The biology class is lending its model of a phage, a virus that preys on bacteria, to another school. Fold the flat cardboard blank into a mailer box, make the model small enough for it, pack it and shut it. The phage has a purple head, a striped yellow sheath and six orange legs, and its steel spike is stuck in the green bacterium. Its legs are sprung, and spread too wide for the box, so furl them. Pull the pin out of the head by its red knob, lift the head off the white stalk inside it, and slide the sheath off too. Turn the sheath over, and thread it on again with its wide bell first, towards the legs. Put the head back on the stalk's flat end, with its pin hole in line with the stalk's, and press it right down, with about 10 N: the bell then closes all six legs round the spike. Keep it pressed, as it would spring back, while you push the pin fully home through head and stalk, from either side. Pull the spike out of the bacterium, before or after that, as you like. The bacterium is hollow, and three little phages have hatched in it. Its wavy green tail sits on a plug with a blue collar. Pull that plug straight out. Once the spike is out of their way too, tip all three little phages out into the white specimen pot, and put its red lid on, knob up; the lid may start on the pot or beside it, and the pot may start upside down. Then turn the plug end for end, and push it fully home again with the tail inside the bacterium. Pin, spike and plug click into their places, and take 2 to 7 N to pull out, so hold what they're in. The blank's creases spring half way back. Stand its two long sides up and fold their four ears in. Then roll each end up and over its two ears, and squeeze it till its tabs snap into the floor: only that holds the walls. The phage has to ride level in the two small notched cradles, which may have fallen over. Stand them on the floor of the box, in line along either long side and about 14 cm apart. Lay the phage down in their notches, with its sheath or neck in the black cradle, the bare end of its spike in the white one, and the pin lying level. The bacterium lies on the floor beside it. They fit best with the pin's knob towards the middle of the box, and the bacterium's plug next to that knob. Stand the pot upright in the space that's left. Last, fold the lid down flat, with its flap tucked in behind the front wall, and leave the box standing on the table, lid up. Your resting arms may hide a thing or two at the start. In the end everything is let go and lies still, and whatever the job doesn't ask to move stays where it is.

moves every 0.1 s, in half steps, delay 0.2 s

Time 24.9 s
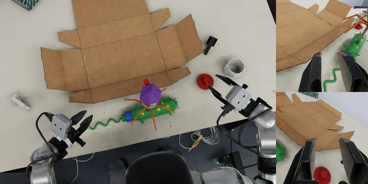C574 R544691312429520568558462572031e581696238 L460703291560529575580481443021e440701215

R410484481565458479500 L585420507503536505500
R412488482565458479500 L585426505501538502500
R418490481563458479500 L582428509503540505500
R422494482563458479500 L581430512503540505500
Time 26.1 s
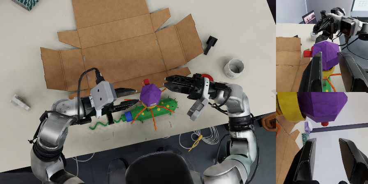C574 R511682308401499517503400509031e568701264 L495671295592526529530498405020e437684252

R489502495507492498500 L500492506
R490502498 L499492506
R491500496 L499492506
R491500496 L499492506
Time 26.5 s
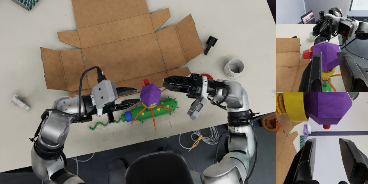C574 R510682308401500512500400502031e567700267 L495671296592526528529498404020e437683252

R491498496 L499492504
R493498496 L500496502
R496500499
hold
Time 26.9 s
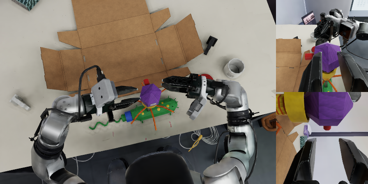C574 R510682307401500511500400502031e567700267 L495670296592526528529499404020e438683252

hold
hold
hold
R480498505500490500500 L527506509500504500500
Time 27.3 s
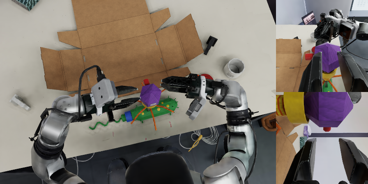C574 R509682307401500511500400501031e566700268 L495670296592526528530499404020e438683253

R458498512500480500500 L553514518498506500500
R450500512498478500500 L557524519498506501500
R452508509496482499500 L546530516
R460508502497490497500 L522530510
R463506501 L512528503
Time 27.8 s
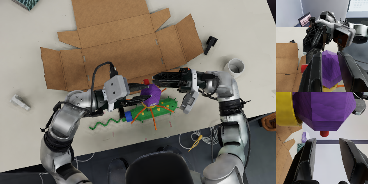C574 R502681309400500500500400500031e561698274 L503672299594525525526498404020e442684257

R465504499 L502520500
R463500499 L500520498
R477498500502500500469 L500520498495500505500
R489496501502502500469 L499520498495500505500
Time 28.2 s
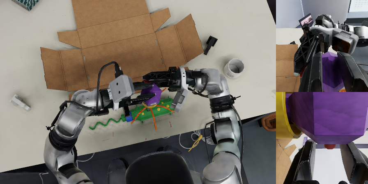C574 R495683309400501497499400502031e557698276 L505674300594523525526500403020e443686257

R498496500502500500483 L499520498495500505500
R499500498500500500488 L499518498495500505500
R499500498500500500488 L499518498493500504500
R500500498500500500488 L499518498493500504500
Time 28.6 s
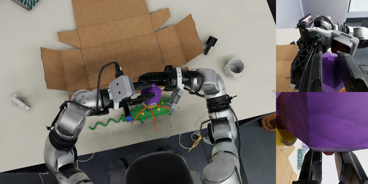C574 R493682309400501497499400501014e555698277 L505674300594524525526501403020e443686257

R497500503 L498518500493500502500
R496500509 L498516500495500503500
R493500519 L498516500495498503500
R494500525 L498518500493498504500
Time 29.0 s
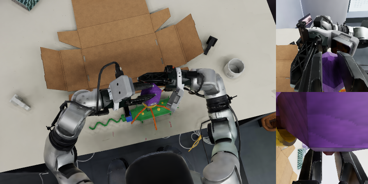C574 R493682309400501497499400501014e555698277 L505674300594523525525501403020e443686257

R491502535 L499516498493500502500
R489502543 L499516498493500502500
R489500545 L499516498493500502500
R489502543 L499516498493500502500
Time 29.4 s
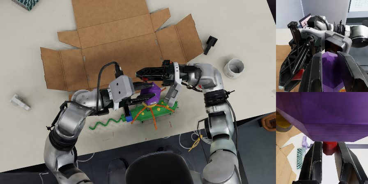C574 R492682314400501497499400501014e551695280 L505674300594523525526501403020e443686257

R491504537 L500516498493500502500
R494504533 L499516498493500502500
R497508526494502499490 L501516494493502504500
R500506523 L502516490491504504500
